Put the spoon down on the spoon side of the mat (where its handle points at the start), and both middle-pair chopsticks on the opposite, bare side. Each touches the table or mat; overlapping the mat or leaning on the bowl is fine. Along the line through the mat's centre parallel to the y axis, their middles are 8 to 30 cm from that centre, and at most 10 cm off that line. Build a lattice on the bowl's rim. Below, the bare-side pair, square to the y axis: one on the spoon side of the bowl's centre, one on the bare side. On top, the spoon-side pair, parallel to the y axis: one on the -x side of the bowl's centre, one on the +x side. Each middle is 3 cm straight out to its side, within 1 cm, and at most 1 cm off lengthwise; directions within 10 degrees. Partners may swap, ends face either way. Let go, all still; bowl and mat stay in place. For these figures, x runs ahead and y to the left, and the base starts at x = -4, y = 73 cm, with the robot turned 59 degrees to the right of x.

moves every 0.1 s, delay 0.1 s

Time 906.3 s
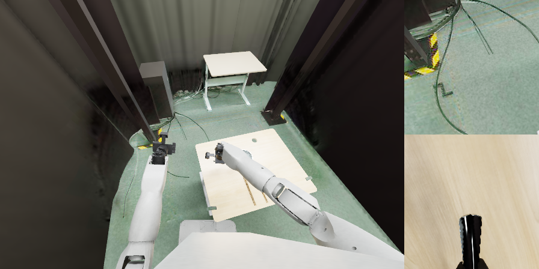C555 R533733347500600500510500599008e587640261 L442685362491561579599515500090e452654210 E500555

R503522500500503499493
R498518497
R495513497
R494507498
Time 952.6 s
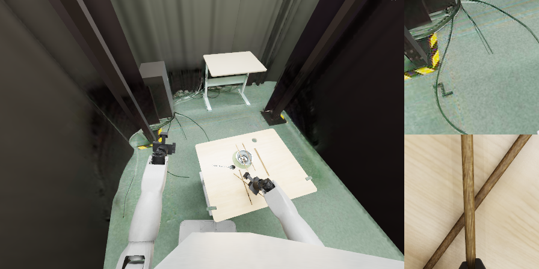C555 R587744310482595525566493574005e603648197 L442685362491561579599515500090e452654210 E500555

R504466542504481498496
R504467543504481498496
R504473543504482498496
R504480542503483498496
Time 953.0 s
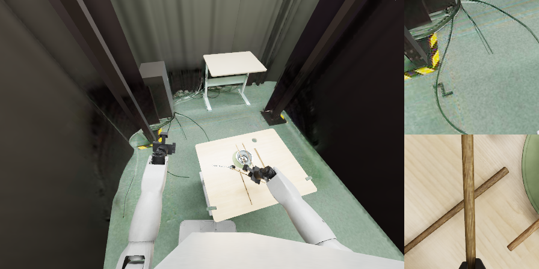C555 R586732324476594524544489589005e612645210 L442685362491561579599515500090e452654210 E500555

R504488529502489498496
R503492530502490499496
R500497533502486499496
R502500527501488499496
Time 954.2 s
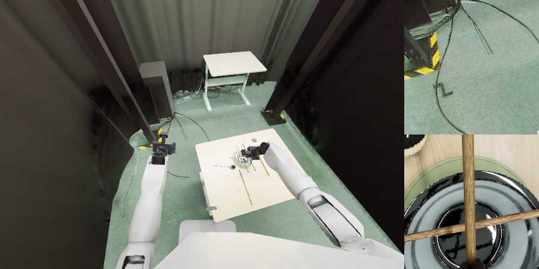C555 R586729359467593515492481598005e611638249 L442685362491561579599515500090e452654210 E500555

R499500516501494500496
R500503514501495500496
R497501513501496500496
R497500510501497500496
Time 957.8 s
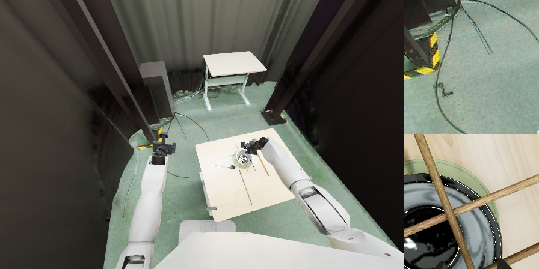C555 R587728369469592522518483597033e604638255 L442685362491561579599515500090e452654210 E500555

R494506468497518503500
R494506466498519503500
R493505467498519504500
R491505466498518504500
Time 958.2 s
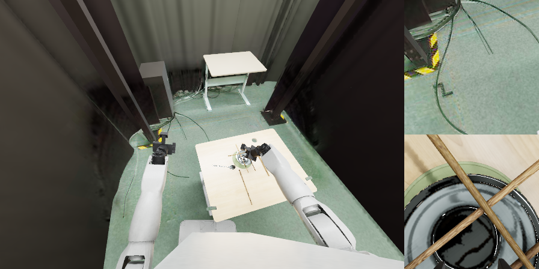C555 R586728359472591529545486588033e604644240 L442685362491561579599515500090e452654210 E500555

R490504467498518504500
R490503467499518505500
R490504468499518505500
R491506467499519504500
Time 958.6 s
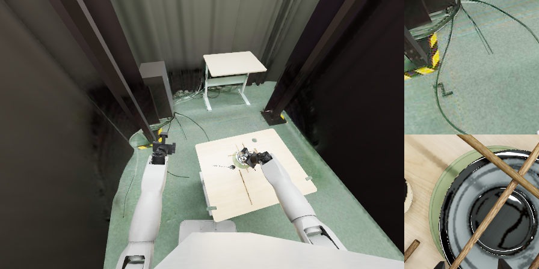C555 R584728348475590536568490573033e599649224 L442685362491561579599515500090e452654210 E500555

R490508467499519504500
R488509468500518505500
R487511469500518505500
R488511469500519505500
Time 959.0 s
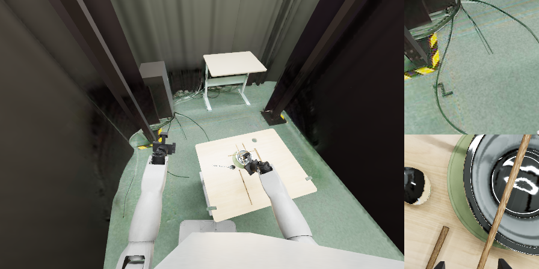C555 R583730337482589543586492551033e588652210 L442685362491561579599515500090e452654210 E500555

R488510469500519505500
R488510471500517505500
R490507480500510504500
R493508485500506503500
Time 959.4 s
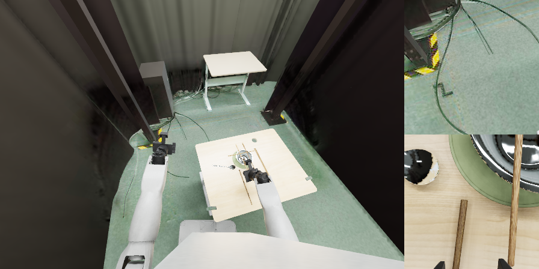C555 R580734326489587547596497528033e573653199 L442685362491561579599515500090e452654210 E500555

R500508487500505501500
R502506490501505500500
R499506490501504501500
R497506490500503502500
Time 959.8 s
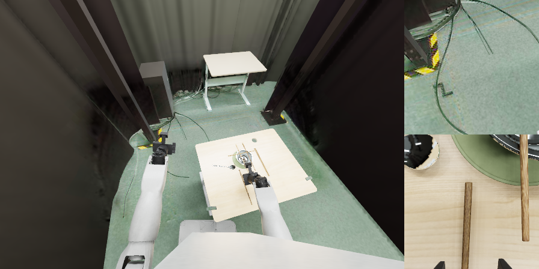C555 R580736323491587549598498521033e567653195 L442685362491561579599515500090e452654210 E500555

R497506491
R500506494
R502506494500501500500e508500495
R502507494e509500495
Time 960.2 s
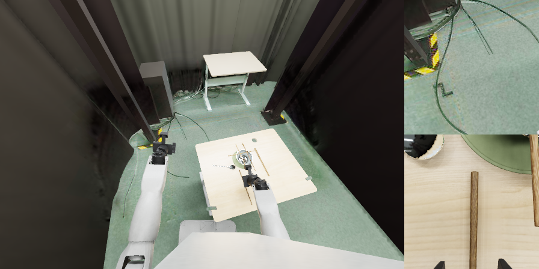C555 R579738321491586550598500519033e565653194 L442685362491561579599515500090e452654210 E500555

R504505494
R503503496
R501501498
hold
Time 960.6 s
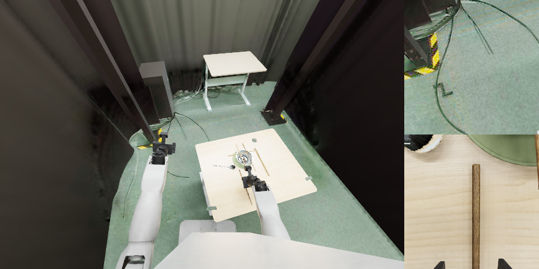C555 R579740319491587549598500518033e567653193 L442685362491561579599515500090e452654210 E500555

hold
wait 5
R501503497498501499500
R502505494496501499500
R503511487492500498500
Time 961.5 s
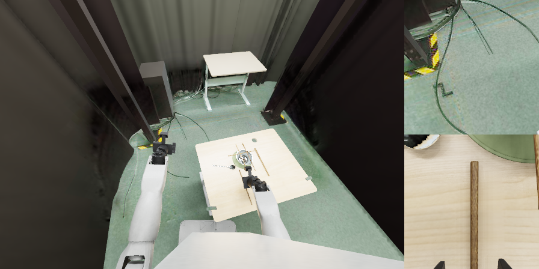C555 R580740318491587548598500518033e567653193 L442685362491561579599515500090e452654210 E500555

R505516482488500498500
R507519481488500498500
R506518483490500498500
R503514490494500499500
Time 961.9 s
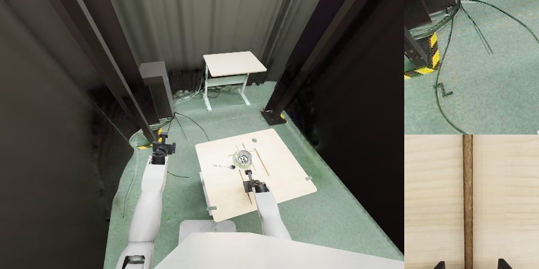C555 R583748309495594533598499517033e569653193 L442685362491561579599515500090e452654210 E500555

R501511493497500499500
R500508496
R500505498
R499503499500500500466
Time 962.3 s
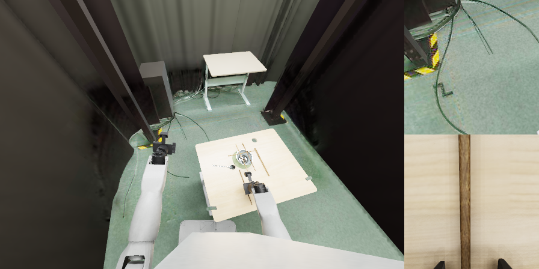C555 R583751307495595530598499517033e570653194 L442685362491561579599515500090e452654210 E500555

R499501500500500500466
R500501500500500500482
R500501500500500500495
R500501500500500500495
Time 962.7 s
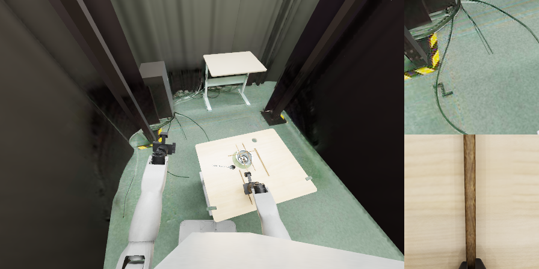C555 R583751307495595530598500518005e570653194 L442685362491561579599515500090e452654210 E500555

R500501500500500500495
R500496500
R500490501
R501482505500495500495
R501477511500490500495
R507479515500485499495
R511481519501483499495
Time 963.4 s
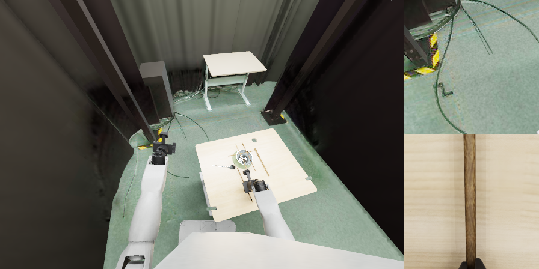C555 R580745309490595529596501528005e576652194 L442685362491561579599515500090e452654210 E500555

R514481523502482498495
R514481526502481498495e539496522
R512481525501481498495e536495524
R508482524501481499495
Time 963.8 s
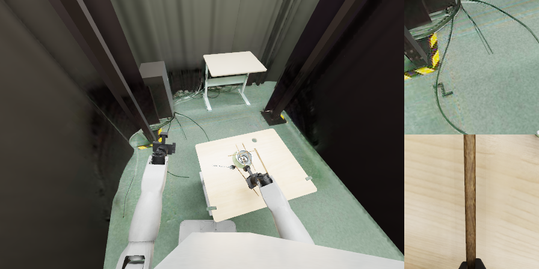C555 R584739316485595526585500552005e592651200 L442685362491561579599515500090e452654210 E500555

R504483522501481500495
R509483523501481499495
R512483523501481499495
R512482525501481499495
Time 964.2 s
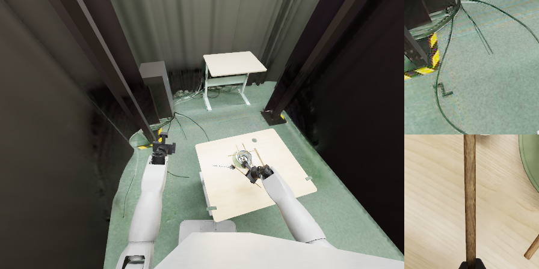C555 R582734323476595520567501574005e605648210 L442685362491561579599515500090e452654210 E500555

R510481525501482499495
R509481525501482499495
R507484524501481499495
R507487524501481499495
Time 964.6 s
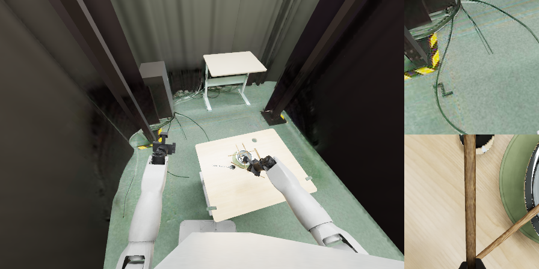C555 R585727332471595512541500591005e615643223 L442685362491561579599515500090e452654210 E500555

R507492526501481499495
R508496528501482500495
R507498529501482500495
R506499529501482500495
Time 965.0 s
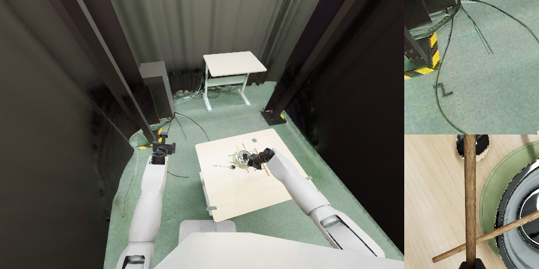C555 R587727340469595506518500598005e617640235 L442685362491561579599515500090e452654210 E500555

R504499528501482500495
R505499525500485500495
R500498519500489500495
R498500515501492500495
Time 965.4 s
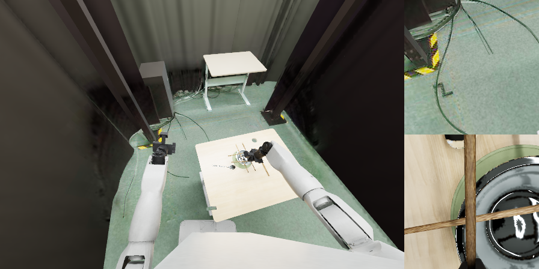C555 R590728349469595498494500600005e615636248 L442685362491561579599515500090e452654210 E500555

R499502512501493500495
R500504508500494500495
R499503507500494500495
R498501507500495500495
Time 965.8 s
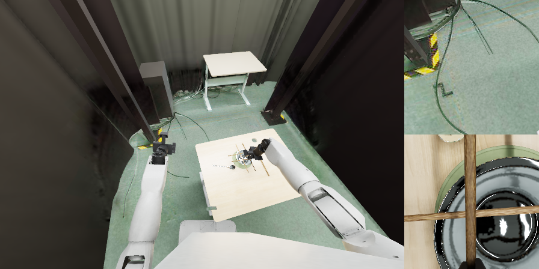C555 R590729352470595496484500599005e612635255 L442685362491561579599515500090e452654210 E500555

R498502507
R498503507500498501495
R498504505
R498502503
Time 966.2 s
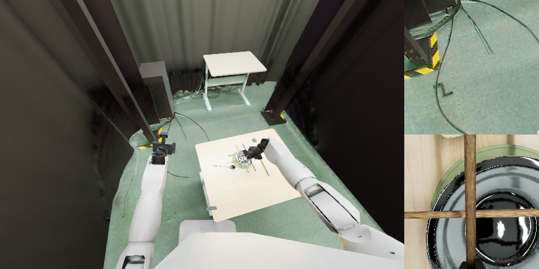C555 R591731354470595494480500598005e610634258 L442685362491561579599515500090e452654210 E500555

R497500502
R498499501
R498499501
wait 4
R499503500
R499505500500499500495
R499510500
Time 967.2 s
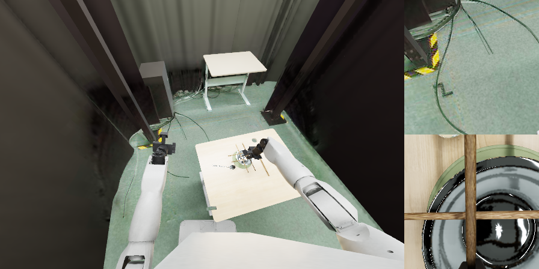C555 R590732354469595494479500598005e609634259 L442685362491561579599515500090e452654210 E500555

R498513500
R499510500
R499506500
R500502501500500500518
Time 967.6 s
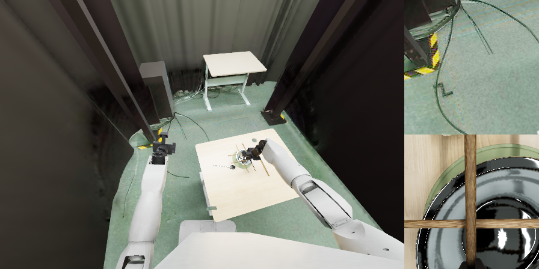C555 R590736354469595493479500598005e606634261 L442685362491561579599515500090e452654210 E500555

R501501501500500500518
R501500500500500500514
hold
hold
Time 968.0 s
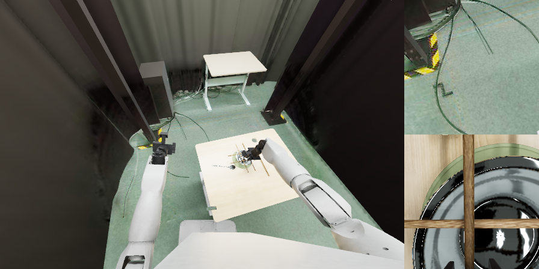C555 R590736354469595493479500598022e606634261 L442685362491561579599515500090e452654210 E500555

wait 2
R501496500
R500490500
R498477501
R501468501
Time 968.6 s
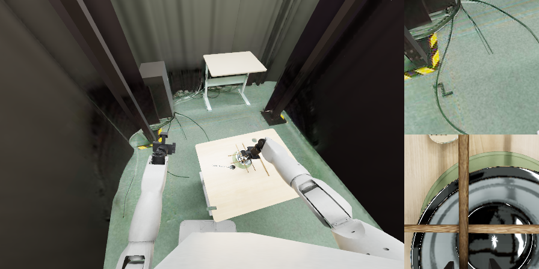C555 R588732355469595493477500597022e607634261 L442685362491561579599515500090e452654210 E500555

R500461503501500500512
R498456506501500499512
R492452508501500500519
R489451510501500500514
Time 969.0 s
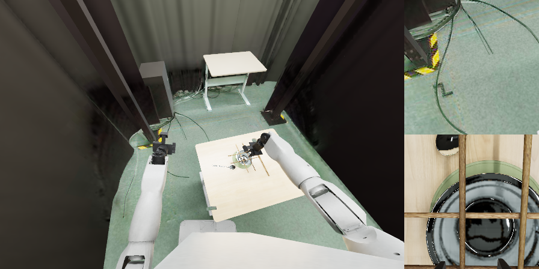C555 R587717356470595493478500597036e614633257 L442685362491561579599515500090e452654210 E500555

R489454509500500500521
R490458509500500500514
R494469508501500500507
R496479506
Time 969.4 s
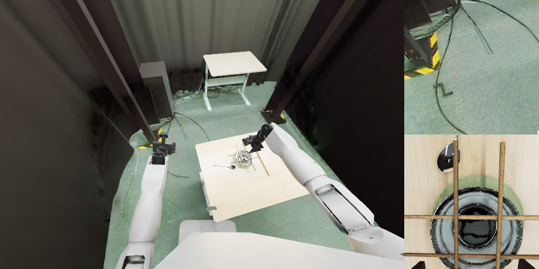C555 R582700359470595493477500597059e617631257 L442685362491561579599515500090e452654210 E500555

R499490502e507494502
R501496501e506495501
R504499500
hold
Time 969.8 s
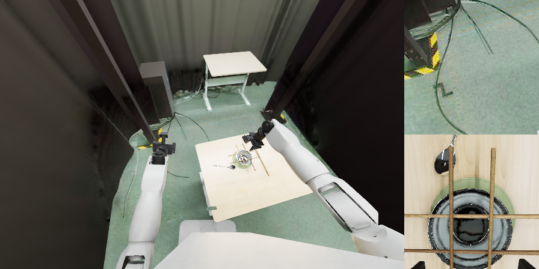C555 R581696360470595493477500597059e619629259 L442685362491561579599515500090e452654210 E500555

hold
hold
hold
hold
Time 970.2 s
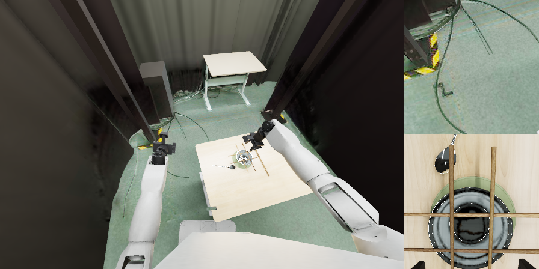C555 R582696360470595493477500597059e619629258 L442685362491561579599515500090e452654210 E500555

hold
hold
hold
hold
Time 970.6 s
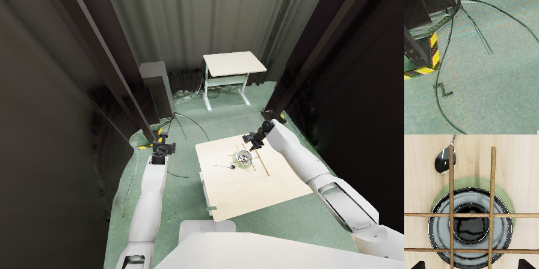C555 R582696360470595493477500597059e619629258 L442685362491561579599515500090e452654210 E500555

hold
hold
hold
hold
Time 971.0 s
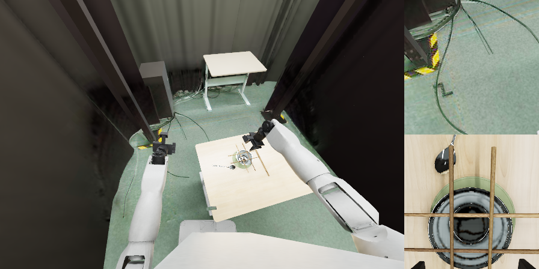C555 R582696360470595493477500597059e619629258 L442685362491561579599515500090e452654210 E500555

done
